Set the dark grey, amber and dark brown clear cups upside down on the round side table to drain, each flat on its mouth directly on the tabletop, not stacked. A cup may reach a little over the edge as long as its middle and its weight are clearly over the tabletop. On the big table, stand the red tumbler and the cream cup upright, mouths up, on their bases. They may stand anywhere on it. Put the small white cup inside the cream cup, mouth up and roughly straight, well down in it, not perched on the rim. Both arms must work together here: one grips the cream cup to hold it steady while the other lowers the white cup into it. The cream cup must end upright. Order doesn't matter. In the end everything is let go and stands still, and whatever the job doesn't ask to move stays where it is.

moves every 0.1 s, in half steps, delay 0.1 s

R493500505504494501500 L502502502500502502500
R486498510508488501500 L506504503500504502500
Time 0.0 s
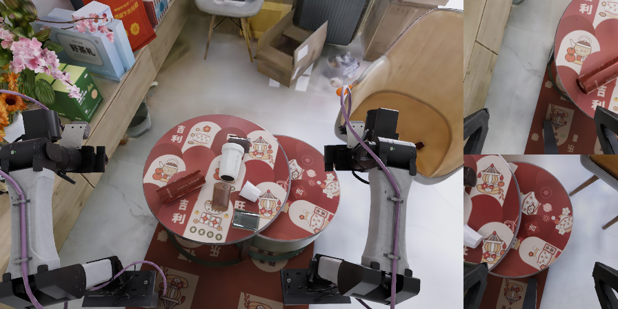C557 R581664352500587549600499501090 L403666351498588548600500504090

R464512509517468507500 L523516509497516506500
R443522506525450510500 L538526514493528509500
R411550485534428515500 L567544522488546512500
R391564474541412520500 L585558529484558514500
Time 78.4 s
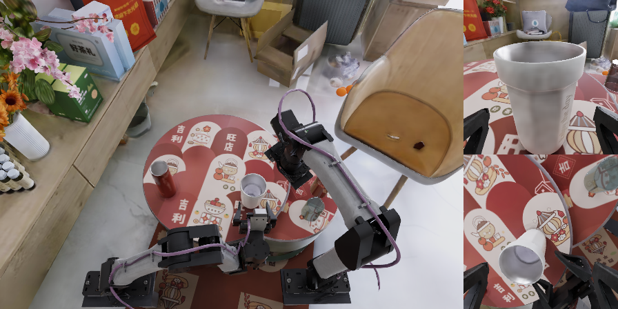C557 R545686354500598520561516422089 L522721343499501600600501501089

hold
hold
hold
hold
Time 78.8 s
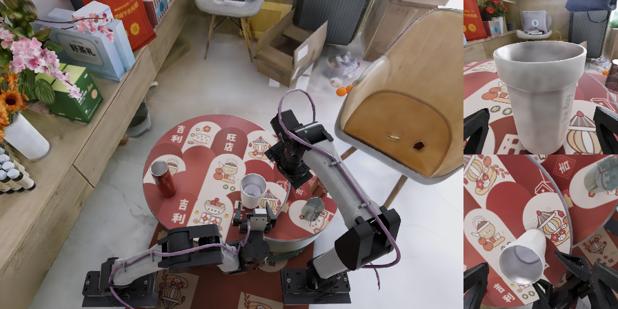C557 R545686354500598520561516422089 L522721343499501600600501501089

hold
hold
hold
hold
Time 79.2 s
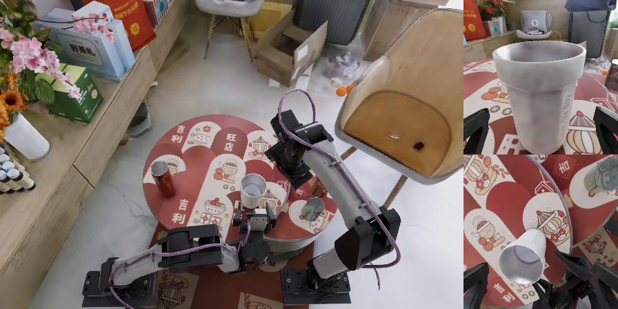C557 R545686354500598520561516422089 L522721343499501600600501501089

hold
hold
hold
hold
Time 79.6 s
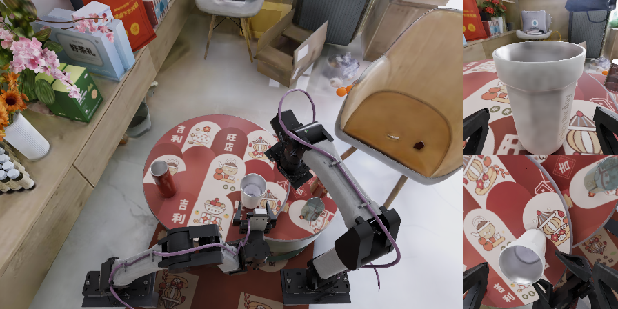C557 R545686354500598520561516422089 L522721343499501600600501501089

done
